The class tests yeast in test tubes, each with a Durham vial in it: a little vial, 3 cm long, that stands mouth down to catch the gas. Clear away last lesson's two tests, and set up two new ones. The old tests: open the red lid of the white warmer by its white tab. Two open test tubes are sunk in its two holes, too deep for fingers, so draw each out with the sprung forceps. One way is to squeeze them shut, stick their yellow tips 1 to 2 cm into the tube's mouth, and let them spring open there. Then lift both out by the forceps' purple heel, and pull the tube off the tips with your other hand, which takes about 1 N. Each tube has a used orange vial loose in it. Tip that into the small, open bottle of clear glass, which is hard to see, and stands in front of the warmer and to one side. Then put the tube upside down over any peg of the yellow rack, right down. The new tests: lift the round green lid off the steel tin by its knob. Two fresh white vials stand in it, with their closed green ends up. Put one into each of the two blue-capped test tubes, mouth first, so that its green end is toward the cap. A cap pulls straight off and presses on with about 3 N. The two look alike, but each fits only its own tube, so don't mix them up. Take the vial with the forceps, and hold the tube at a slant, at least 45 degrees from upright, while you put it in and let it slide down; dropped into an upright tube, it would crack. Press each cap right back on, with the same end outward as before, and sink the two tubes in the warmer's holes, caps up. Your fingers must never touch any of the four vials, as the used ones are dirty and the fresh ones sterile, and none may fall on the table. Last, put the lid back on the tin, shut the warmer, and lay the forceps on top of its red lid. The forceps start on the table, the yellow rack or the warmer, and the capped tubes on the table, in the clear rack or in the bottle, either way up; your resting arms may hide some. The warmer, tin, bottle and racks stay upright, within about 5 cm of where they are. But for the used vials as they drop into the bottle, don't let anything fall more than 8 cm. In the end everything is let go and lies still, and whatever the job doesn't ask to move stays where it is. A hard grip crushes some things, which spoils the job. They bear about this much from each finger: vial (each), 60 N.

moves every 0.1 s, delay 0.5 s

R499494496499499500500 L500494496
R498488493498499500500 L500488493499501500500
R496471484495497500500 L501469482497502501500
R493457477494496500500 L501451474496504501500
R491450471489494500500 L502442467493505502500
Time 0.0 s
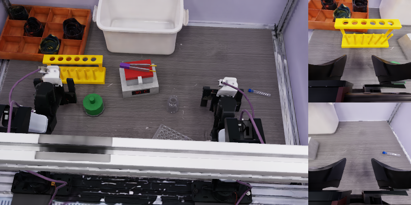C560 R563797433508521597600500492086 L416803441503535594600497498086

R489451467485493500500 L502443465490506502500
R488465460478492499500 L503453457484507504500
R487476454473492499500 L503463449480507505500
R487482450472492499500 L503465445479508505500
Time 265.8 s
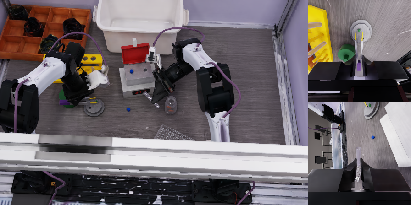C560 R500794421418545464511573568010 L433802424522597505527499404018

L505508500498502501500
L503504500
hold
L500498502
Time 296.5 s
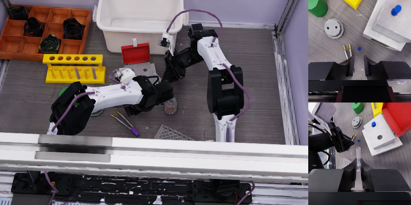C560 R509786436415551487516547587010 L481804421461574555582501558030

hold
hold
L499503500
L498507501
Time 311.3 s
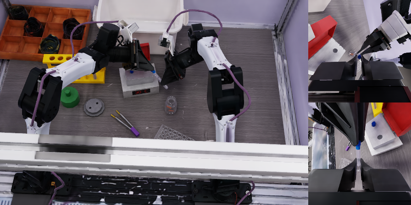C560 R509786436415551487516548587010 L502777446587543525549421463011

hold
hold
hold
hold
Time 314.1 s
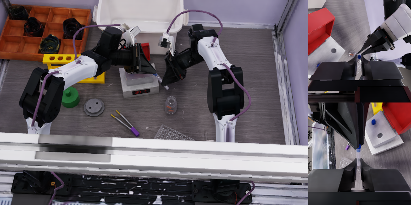C560 R509787436416552487517548586010 L503779444587543525549421463011

R498498500 L501502498
R498498500 L501502498
R498498500 L501502498
R498498500 L501502498
R498498500 L501501498
R498498500 L499501500
R498498500 L498500501
R498498500501500501521 L497500501
R498498500501500501521 L497499502
R498498500501500501519 L497499502
R505503500500501497500 L493491506
R515503501499502495500 L490481511503498498490
R520501501499502494500 L490479513504498497490
R529494502500501495500 L490478513504498497490
R538487505502500495500 L491478513505498496490
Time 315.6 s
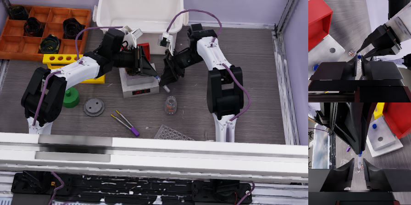C560 R507785436413548487513548587029 L505783442586545522550421465011

R534482511511497499500 L486477503508498499490
R526486511517493502500 L483476490510499502490
R506503509524487506500 L471473470517500509490
R491514511531484509500 L458478455521500516490
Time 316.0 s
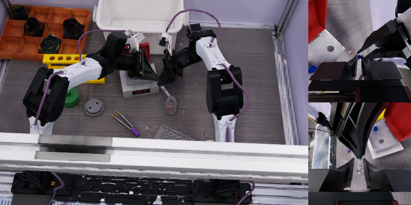C560 R507785436413547486512548587030 L506785441586547520552421467011

R483531514535483511500 L454481460526500527490
R480546516538483512500 L457482473531501535490
R483543517534486510500 L477486508531502541490
R488535519530490509500 L490490537530503545490
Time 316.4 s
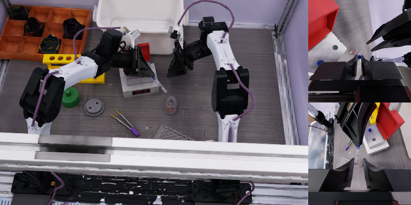C560 R515777440412546492510536593030 L501781441585546524552422464011

R494524516521494505500 L504491562526502542490
R498519510512497502500 L508503568521502541490
R500515506506498500500 L502523548511501534490
R501513503 L496531529506501527490
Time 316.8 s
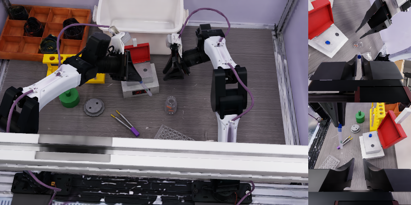C560 R510784441408538490493510599030 L490770430576554535564445447011

R501514500 L490531508502500519490
R502515499 L493522502502500512490
R502514499 L498512501502500507490
R502510499 L500510501502500505490
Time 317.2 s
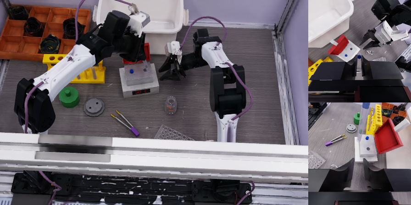C560 R508789445406533492488488598030 L496760449559563550573483434011

R502506499 L501510500501500504490
R502503499 L501510500501499504490
R502502499 L501510500501499504490
R502502499 L501510500501499504490
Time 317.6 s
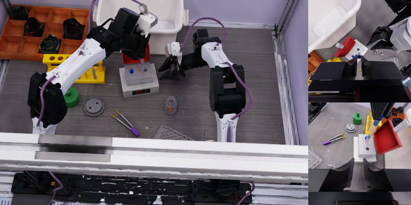C560 R507790446406532492487485598030 L494767453549571550574496433011

R502502499 L501510499501500504490
R501502500 L501510500500500503490
R501502500 L500509501
L500506502
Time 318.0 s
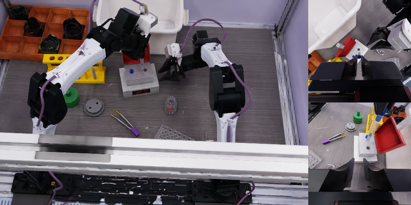C560 R507791446406532492486486598030 L493767453549571550574497433011

L500503501
hold
hold
L500498501
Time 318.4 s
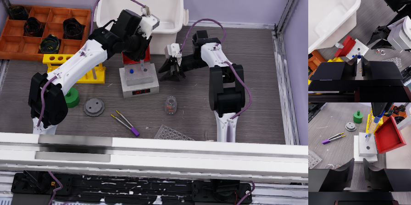C560 R508792446406533492486486598030 L494768453547572551574500433011

L501498501
L501498501
L501498500
hold
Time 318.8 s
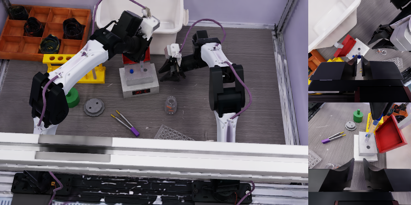C560 R508792446406533492486486598030 L494770453546573551574500433011

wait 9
L501499501
L502500503501500499490
L504501505
L505503506502500498490
L506505506
L506507507502500498490
L506510506
L504512505
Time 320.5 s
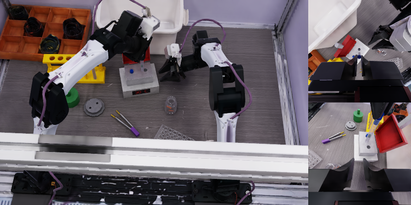C560 R508792446406533492486486598030 L494769453546573551574500433011

L503512503
L502510501
L501508500
L501508500
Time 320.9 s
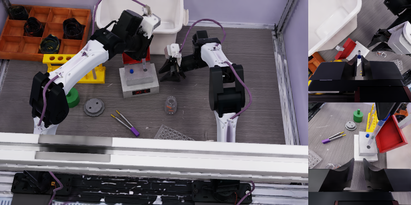C560 R508792446406533492486486598030 L495768455548570553574500433011

L500509500
L500508499
L500507499
L500503500
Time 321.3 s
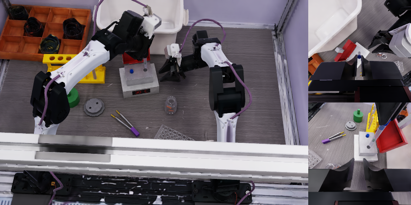C560 R508792446406533492486486598030 L496769456548569554574500433011

hold
hold
hold
L500499500
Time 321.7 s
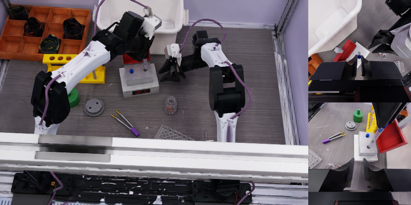C560 R508792446406533492486486598030 L496771456548570553574500433011

L500500500
L501502500
L501505500499500501490
L501507500
L500509501
L500508501499500501490
L500507501499500501490
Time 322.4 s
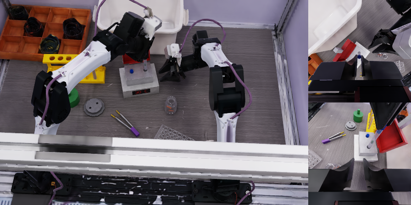C560 R508792446406533492486486598030 L496772456548570553574500433011

L501507501
L500506501
L500504500
hold
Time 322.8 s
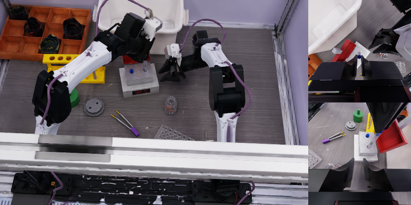C560 R508792446406533492486486598030 L496774456547571552574500433011

hold
hold
hold
L499503500
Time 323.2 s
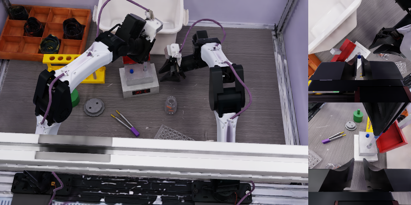C560 R508792446406533492486486598030 L497776457547572552574500433011

L499505499
L499510499
L499512499
L500514500
L501514501
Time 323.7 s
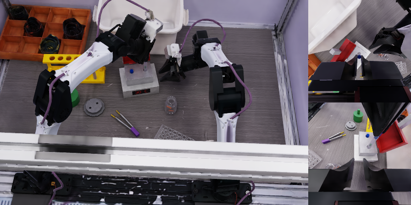C560 R508792446406533492486486598030 L497776457547572552574500433011

L501513501
L501511501
L500509501
L500505500
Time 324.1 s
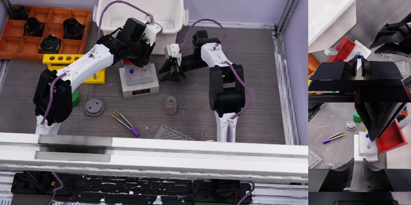C560 R508792446406533492486486598030 L496782456546573550574500433011

L500504500
L500504500
L500505500
L500506500
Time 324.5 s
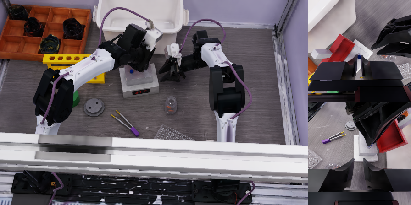C560 R508792446406533492486486598030 L496788456546573551574500433011

L500505500
L500505500
L500503500
L500503500
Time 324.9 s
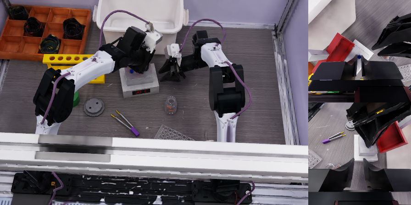C560 R508792446406533492486486598030 L496790456547572552574500433011

hold
L500502500
hold
hold
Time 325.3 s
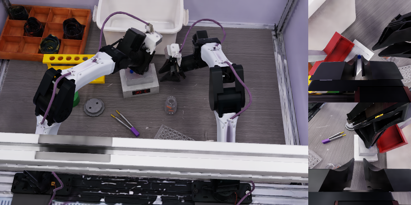C560 R508792446406533492486486598030 L496792456547572552574500433011

hold
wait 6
L500500500499500501515
L500500500499500501515
L500500500499500501514
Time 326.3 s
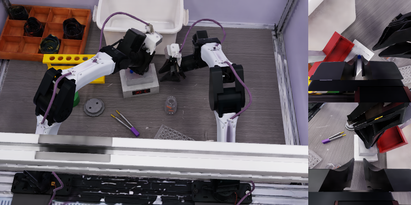C560 R508792446406533492486486598030 L497792456547572552574500433011

hold
hold
hold
hold
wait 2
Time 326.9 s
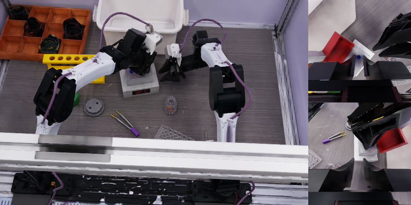C560 R508792446406533492486486598030 L497792456547572552574500433024

L497493496
L495488494
L484479489499496500500
L474471484499492500500
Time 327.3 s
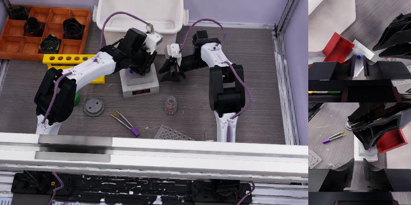C560 R508792446406533492486486598030 L497793457546572551574500433025

R499497501498501497500 L452471477496479501519
R497495502497502493500 L435472474496466500519
R492486507493507482500 L422478475497455500513
R487477513490512471500 L415486478498449500500
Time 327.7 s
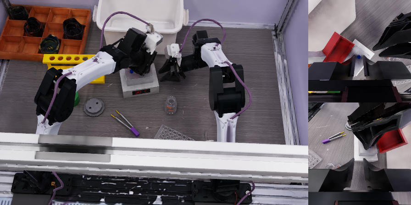C560 R508792446406533492486486598030 L496793456546573551574500433025

R484464520491522464510 L409494479500444501500
R485458521491531460510 L404498479502441501500
R490461518491541463507 L403498477506440502500
R496463522494548467500 L403497477510441502500
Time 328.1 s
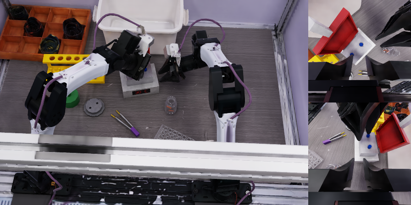C560 R507793445407535491487490599030 L486789448536578552583499444043

R500466523498555474500 L404497478515443503500
R501463526503560480500 L404499478518446504500
R500461528509561489500 L420503486517456504500
R498454532515561496500 L437505494515466504500
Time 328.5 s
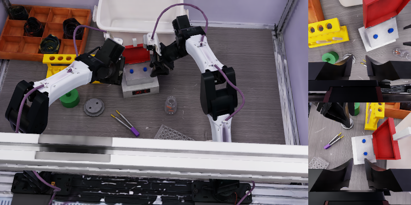C560 R498784448421561497497501600039 L462789440506581559599501488043

R497447536521561504500 L460505503512479503500
R496444538525562510500 L474505507510487502500
R495446538527559516500 L483500508509492501500
R495451537527556520500 L487497507508493501500
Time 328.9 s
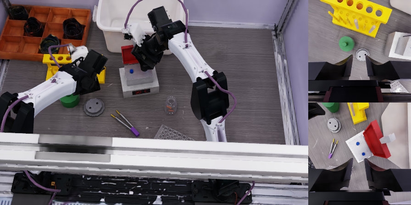C560 R492779450445581520538503592039 L437791432473576559593505537043

R498463536524544519500 L488496504507494501500
R501470538522535516500 L489497502506494502500
R507477536518525512500 L488497502506495502500
R509480533515518508500 L488498501505495502500
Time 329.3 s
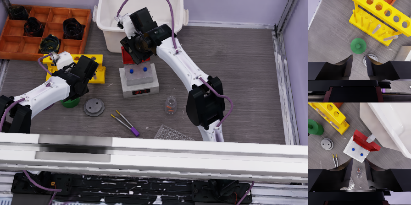C560 R487771454466579551577492563039 L427794431460572557585505553043

R508482527512513506500 L490497501505495502500
R508485523510510504500 L493495502504497501500
R509487520509509502500 L497494502504498500500
R509488519509508502500 L499496501
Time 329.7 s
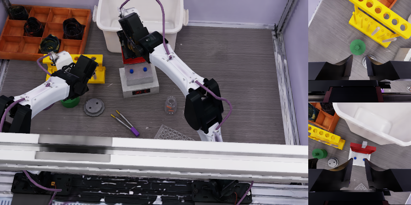C560 R484768459479568570595496532039 L426794432460571558584503554043

R509488519508508501500
R509489519508508501500
R507489516507507501500 L501502499
R504491513506505501500 L501502499
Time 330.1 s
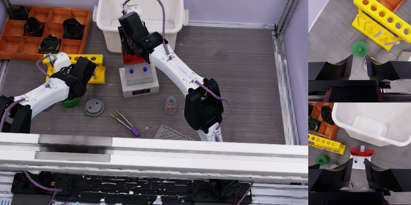C560 R484766462481564575597499526039 L424794432456568559582503558043

R503494510504503501500 L501502499
R502497506 L501502499
R500499503 L501502499
L501501499
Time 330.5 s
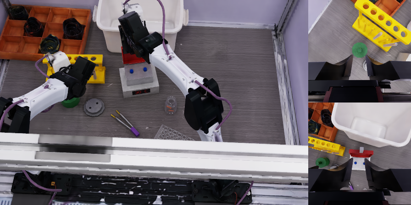C560 R484765463483561577597499523039 L423793432456567560581501558043

R498501499
R498500498
R499500498
R499500498
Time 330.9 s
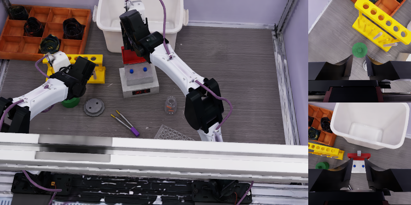C560 R486763466485557581598499519039 L423793432456567560581501558043

R499500498
R499500498
hold
R500502500 L500504500
R499504502 L499507502
R498509507500500500500 L498514506
R497514510 L496520508
R498515511 L496520509
R498514512500501500500 L497518510
R499510511 L500513511
R498507510 L500512511
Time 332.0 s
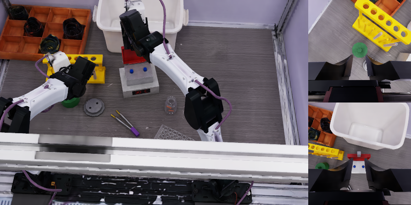C560 R485763467485557581598499519039 L423793432456567560581502558043

R498505508 L500511508
R498504508 L500511508
R498504509 L499511507
R498504509 L499511507
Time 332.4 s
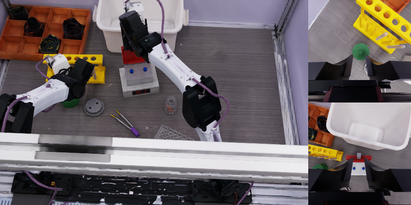C560 R485768469486558580598498518039 L421798434454567558580503560043

R499504507 L499510506
R499503506 L500508506
R499501504 L501506505
R498501504 L501505504
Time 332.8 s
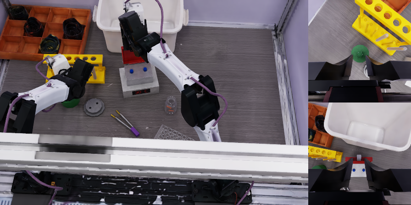C560 R485770470487559580598498518039 L421801435455567559580502560043

R499502503 L501505502
R499502503 L501505502
R499502503 L501505502
R500502502 L501505502
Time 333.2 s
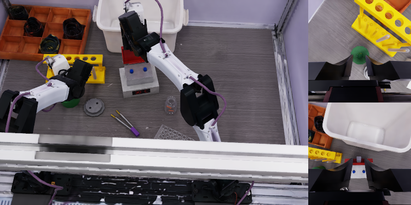C560 R485771472487558580598498517039 L420802436455567559580502560043

R500503501500499500471 L500503501499501500460
R500502500500499500471 L500501501500501500460
R500501499500500500479 L500500501500500500469
R499502498 L500500500500500500481
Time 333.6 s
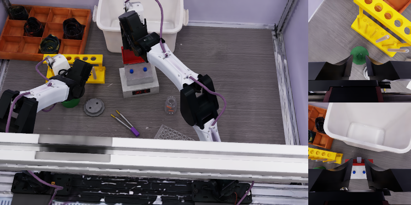C560 R484770472486557581598499517039 L420803437455567559581501559043

R499502498 L500500500500500500481
R500502499 L500500500500500500481
R501502499500500500507
R501502499
